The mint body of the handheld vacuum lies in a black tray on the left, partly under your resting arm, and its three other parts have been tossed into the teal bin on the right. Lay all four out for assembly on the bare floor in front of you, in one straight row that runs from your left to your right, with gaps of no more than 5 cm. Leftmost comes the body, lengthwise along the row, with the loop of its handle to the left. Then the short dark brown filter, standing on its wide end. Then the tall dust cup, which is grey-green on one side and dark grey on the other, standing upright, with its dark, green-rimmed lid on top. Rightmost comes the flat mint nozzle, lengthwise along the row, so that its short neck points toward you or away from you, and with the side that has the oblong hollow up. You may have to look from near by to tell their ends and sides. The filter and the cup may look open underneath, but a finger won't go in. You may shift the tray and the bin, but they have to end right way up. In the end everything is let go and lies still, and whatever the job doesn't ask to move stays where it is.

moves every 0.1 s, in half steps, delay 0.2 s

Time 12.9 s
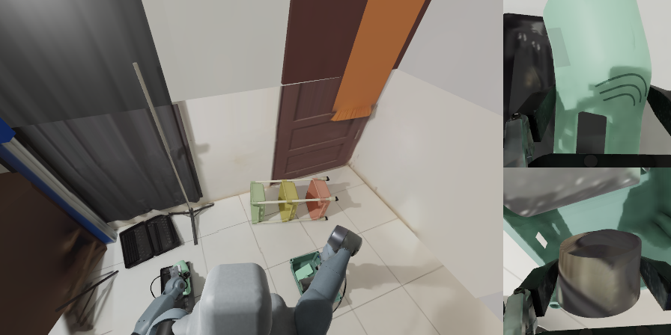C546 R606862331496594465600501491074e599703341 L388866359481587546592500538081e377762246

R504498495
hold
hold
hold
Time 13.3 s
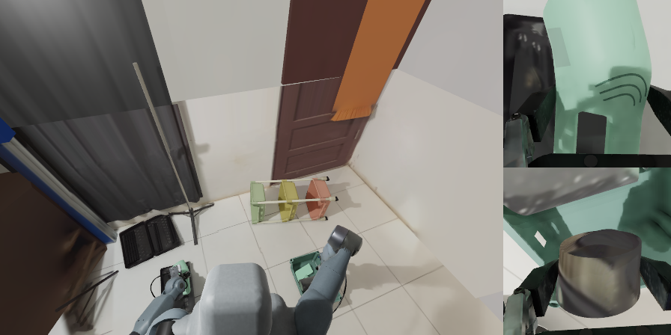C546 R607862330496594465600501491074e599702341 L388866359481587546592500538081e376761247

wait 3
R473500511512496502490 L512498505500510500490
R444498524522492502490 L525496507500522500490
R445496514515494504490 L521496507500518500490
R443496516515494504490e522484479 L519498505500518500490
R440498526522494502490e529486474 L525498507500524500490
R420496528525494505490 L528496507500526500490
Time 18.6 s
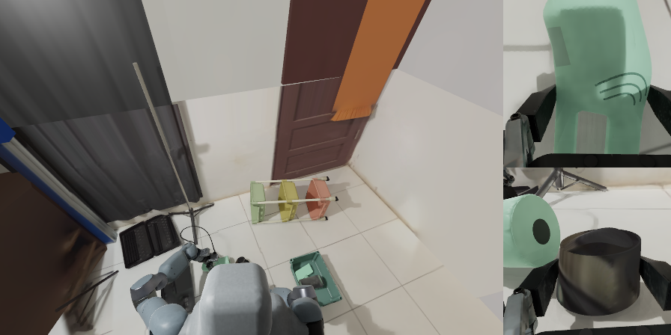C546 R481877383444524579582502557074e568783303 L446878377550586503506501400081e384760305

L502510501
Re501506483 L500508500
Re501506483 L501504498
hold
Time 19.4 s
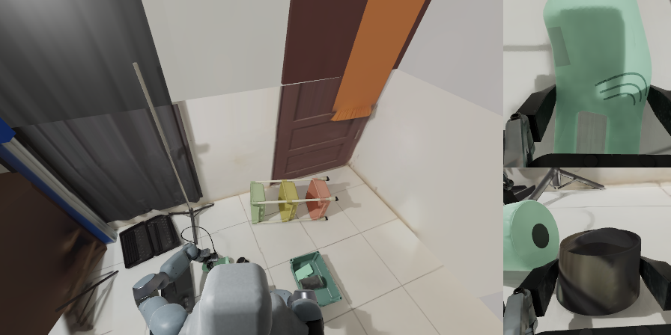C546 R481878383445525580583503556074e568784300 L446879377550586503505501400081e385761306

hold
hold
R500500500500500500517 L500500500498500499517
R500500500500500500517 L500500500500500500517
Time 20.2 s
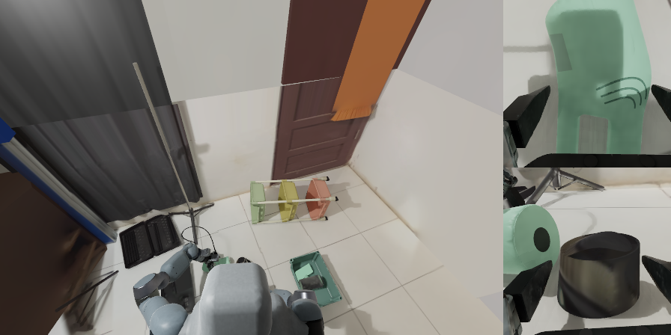C546 R481878383445524580583503556089e568784299 L447879378551586503505501400097e386761306

L497502497
hold
hold
hold
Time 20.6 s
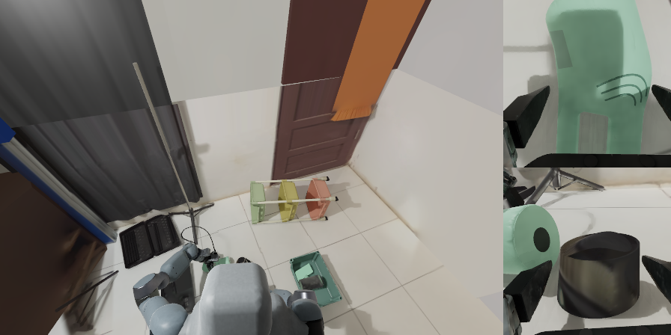C546 R481878383445524580583503556089e570783299 L447879378551586503505500400097e384760305

hold
R509474489 L488474498
R516448477 L476448498
R532436467500496497500 L460430495
R539434459499492494500e600464463 L456420490
R554454466499488492500e593462460 L453432482
R563470477499490489500 L454444478
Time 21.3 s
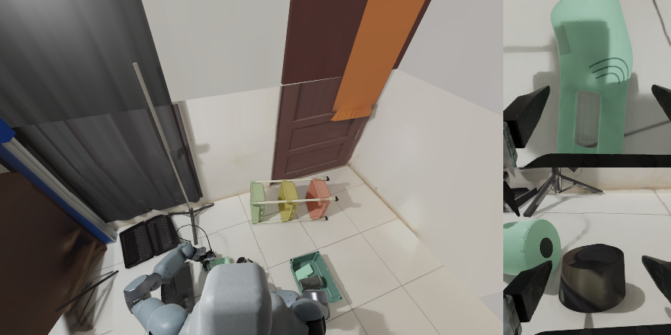C546 R488868377444527578581499559089e583778297 L439868375551586503506500400097e377754301

R566482482500488487500 L458454476
R564484482500486487500 L454458470
R566490482500486484500e559456481 L454460470
R569490482501486483500e556456476 L453460469
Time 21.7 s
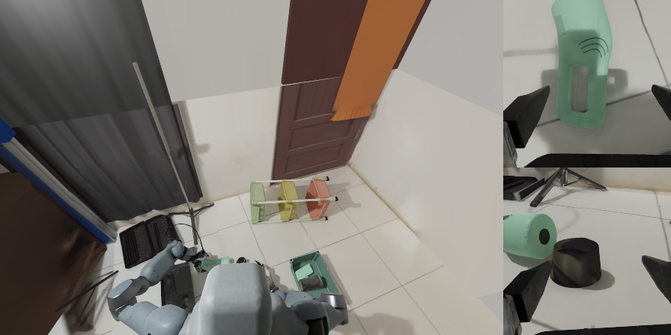C546 R501865373440533573575492566089e598770293 L428858371551586503506500400097e368746295

R546492488500492490500 L471474482
R546494488500492490500 L470474480
R552492483500488487500 L465466474
R576494483500486482500 L444460470e475466458
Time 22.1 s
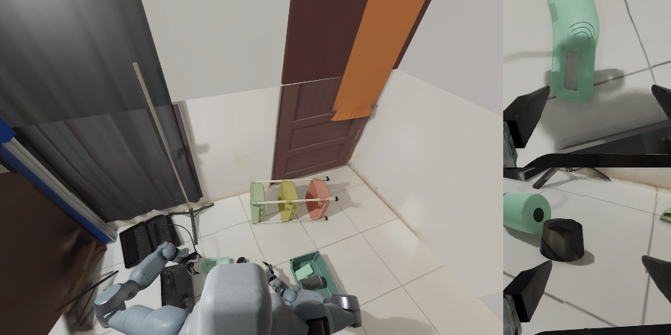C546 R511863369437538568568486572089e607762290 L421852366551586503505500400097e362740288

R547494490502490488500 L467474481e487482471
R543492489500490490500e524472483 L476478483
R554494482500488487500e529464480 L471472479
R580494485501488483500 L455466476
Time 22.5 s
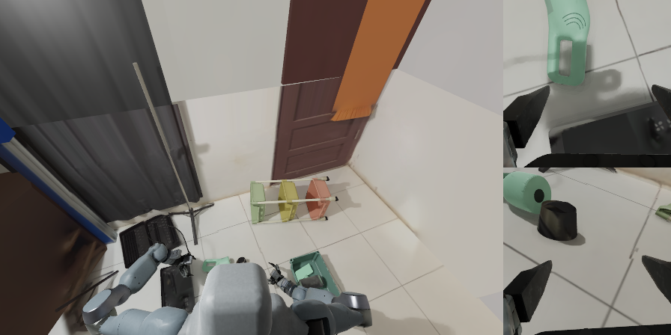C546 R522863366435544562560479577089e614755289 L413846361551586503505500400097e359734283

R547494490500492490500 L473480486
R544492490500490490500 L488488490
R552492483500486487500 L493490489
R578494484500486482500 L485488490
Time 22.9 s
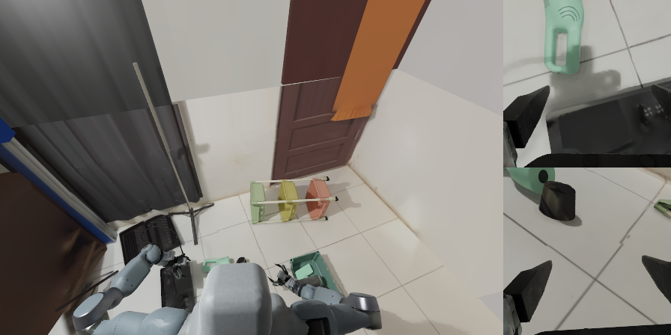C546 R533862363435550557552474582089e619748287 L407841358551586503505500400097e357730279

R547494490500492487500 L492492494
R543494489502492488500e516474484
R551492482500486487500e517470483
R578494484500486484500
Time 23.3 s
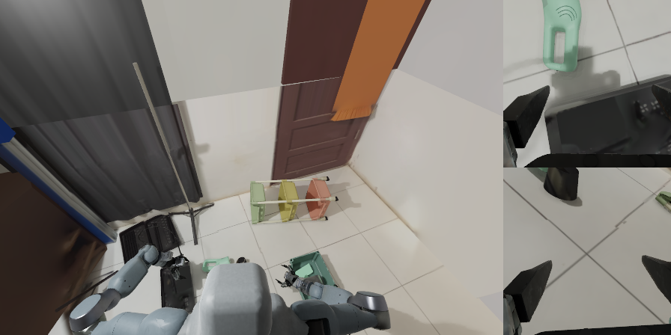C546 R544862360436557552542469585089e623740286 L405840357551586503505500400097e356728278

R552494493500492490500
R549496491502492488500
R558494486501488486500
R576494483500486482500
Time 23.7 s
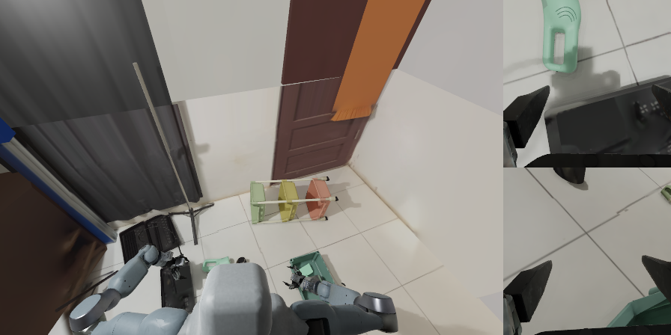C546 R556861357438563547532465588089e626734284 L405839357551586503505500400097e356728278

R550496489500492487500
R549496491500492490500
R558496483500488487500
R581496484500486482500
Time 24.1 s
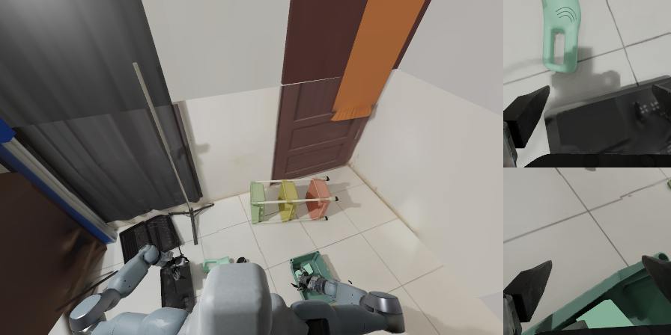C546 R567861354440568542521463590089e628728283 L405839357551586503505500400097e356728278

R553496492500490487500
R548494492502492488500
R560494484501488486500
R578494481501486483500e507474485
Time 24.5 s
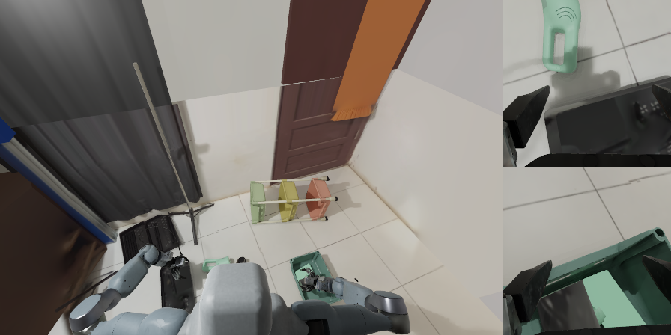C546 R579860351444574537510461592089e629724282 L405839357551586503505500400097e356728278

R552496491499492489500e503486487
R549496491499492489500
R560494484501488486500
R576494483501486483500
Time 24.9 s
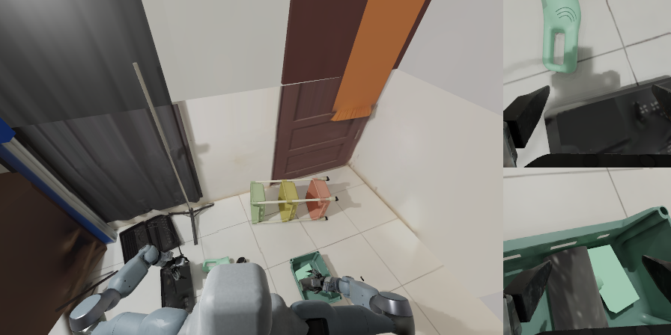C546 R590860348448579533498461592089e630720280 L405839357551586503505500400097e356728278

R553496489499492489500
R542496493500494490500
R540496492502492491500
R543494491500492490500
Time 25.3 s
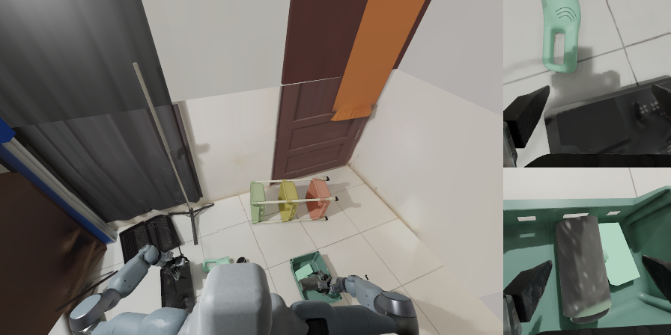C546 R601859345454584529487461591089e631717280 L405839357551586503505500400097e356728278

R536496494499494492500
R528496497499496494500
R523496498501498496500
R521496497501498496500
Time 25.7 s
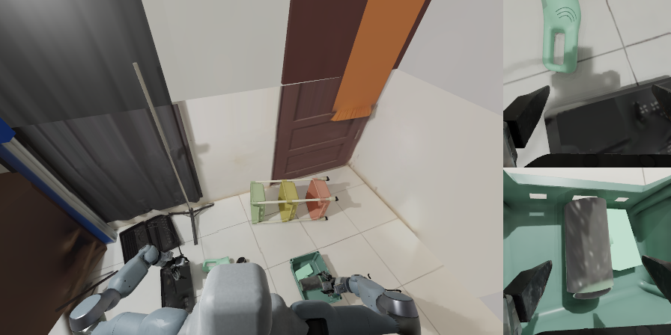C546 R608859343457586527481462591089e631715279 L405839357551586503505500400097e356728278

R517498496501498496500
R515498494500496497500
R515498494
R518498497500498497500
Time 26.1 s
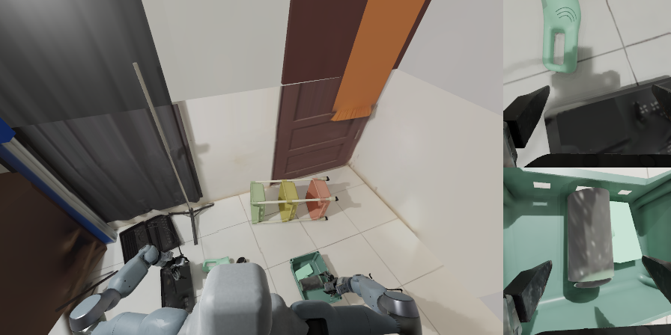C546 R611859343459587526478462590089e631714279 L405839357551586503505500400097e356728278

R513498500
R507498501
R504498501
hold
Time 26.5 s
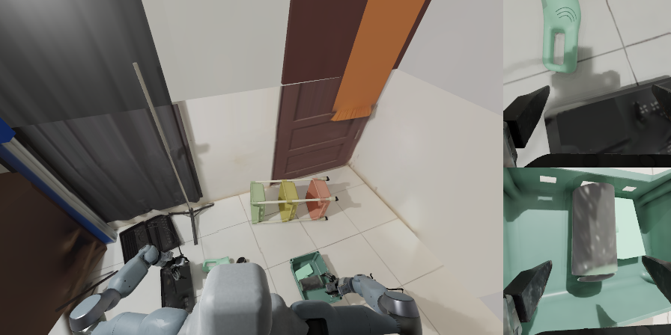C546 R613859342459588526477463590089e631714279 L405839357551586503505500400097e356728278

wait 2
R491522508498500499510
R480546515494500498510
R465562520493498499508
R468558526496500499500
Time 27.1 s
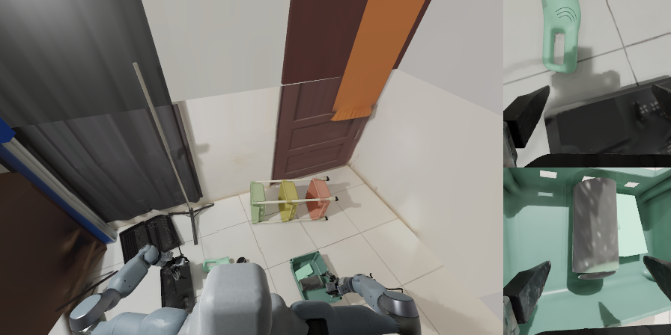C546 R611863342460589523476465591097e631718280 L405839357551586503505500400097e356728278

R482542522497500497500
R484536516
R487532515498500499500
R485530511
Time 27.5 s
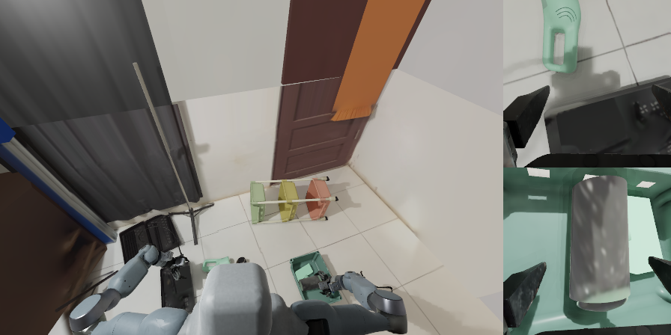C546 R607872346461590521475468591099e628728283 L405839357551586503505500400097e356728278

R490524510497500500500
R496514505
R495512506
R493512505
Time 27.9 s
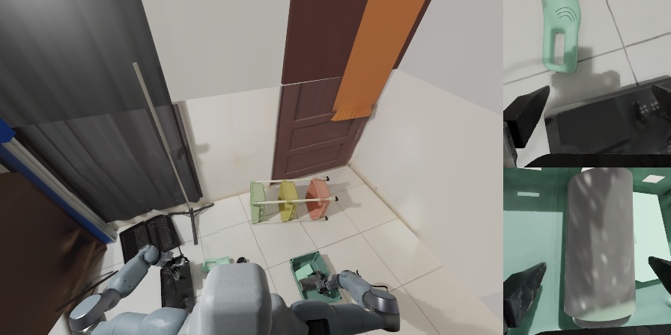C546 R604877348461590519475470592099e626733285 L405839357551586503505500400097e356728278

R489514504
R492512504
R495512503
R495512503
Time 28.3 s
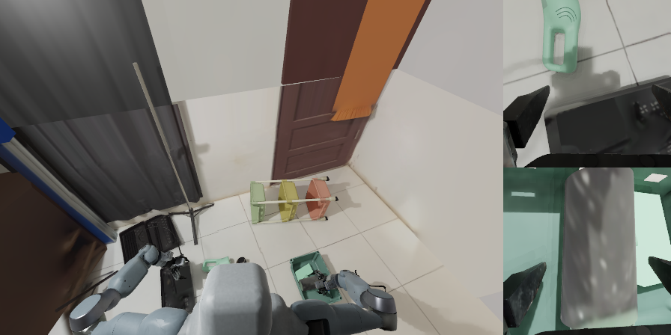C546 R604879348461590519475470592099e625735286 L405839357551586503505500400097e356728278

R493512502
R496506502
hold
hold
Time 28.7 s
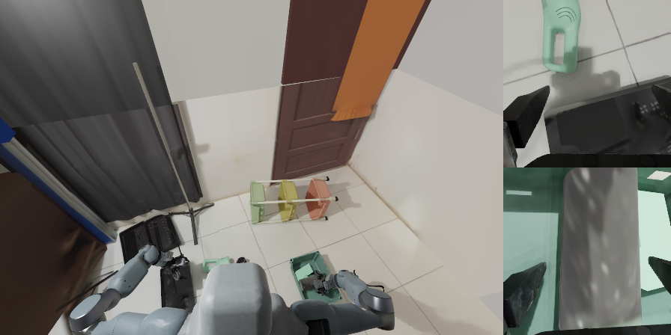C546 R603881349461590519475470592099e625737287 L405839357551586503505500400097e356728278

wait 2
R497500500500500500460
R497500500500500500460
R497500500500500500460
R497500500500500500460
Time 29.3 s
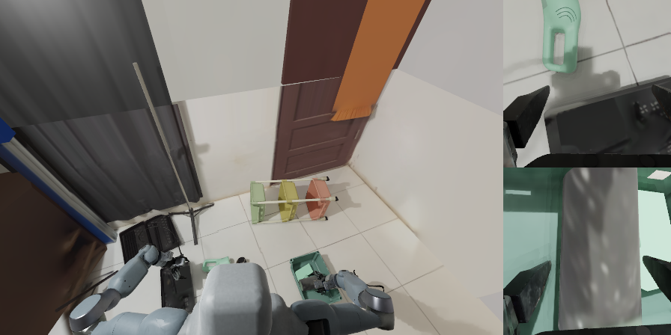C546 R603881349461590519475470592073e625737287 L405839357551586503505500400097e356728278

R497500500500500500460
R498500499500500500460
R498478499
R500458500
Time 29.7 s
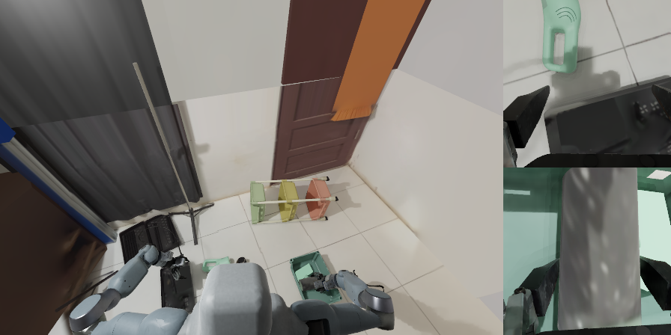C546 R603881349461590519475470592073e625735286 L405839357551586503505500400097e356728278

R502426501
R499404504
R496412505
R493432505
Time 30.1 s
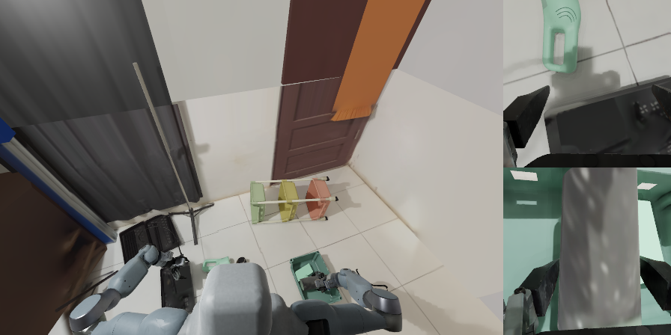C546 R603869348462591519475471592073e628728284 L405839357551586503505500400097e356728278

R492466501
R497486503
R500498503
hold
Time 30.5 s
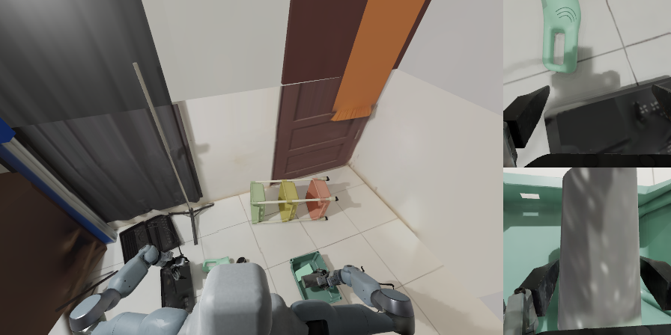C546 R603861348461590519475470592073e630719282 L405839357551586503505500400097e356728278

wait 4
R480496509506496492490
R456492519514490483490
R425486522518486481490
R415486521519484480490
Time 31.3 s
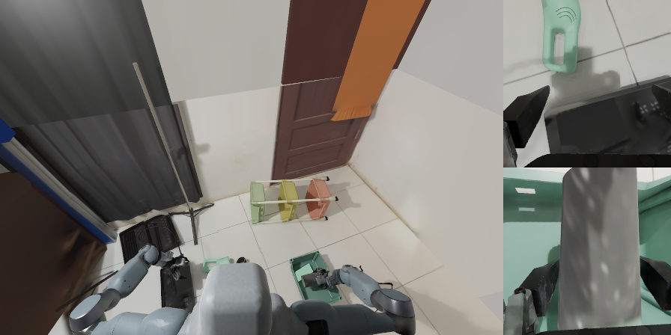C546 R601860351468592523471468590073e631718281 L405839357551586503505500400097e356728278

R440490510512488489490
R438490509512488489490
R441492519518488478490
R434492511513490487490
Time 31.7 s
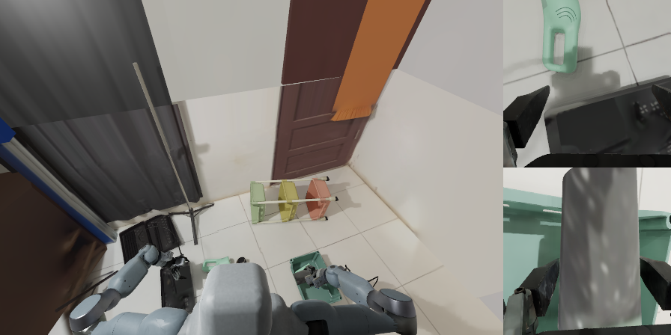C546 R591858355478593531459463583073e631718281 L405839357551586503505500400097e356728278

R431492508512488489490
R441492519516486480490
R439492512512488489490
R437494510513488487490
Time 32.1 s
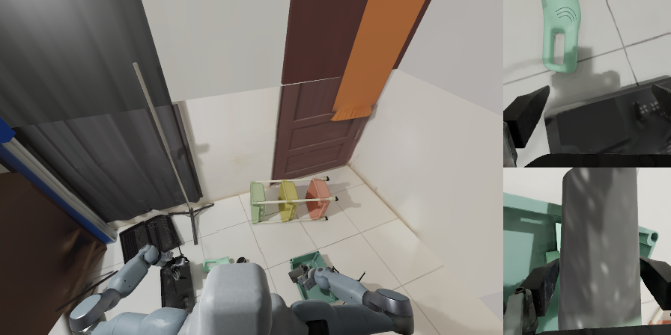C546 R580857360488591540447460575073e630722283 L405839357551586503505500400097e356728278

R442496520518488478490
R434498511512490489490e485550503
R437500510513490487490e480556502
R444502521518488478490
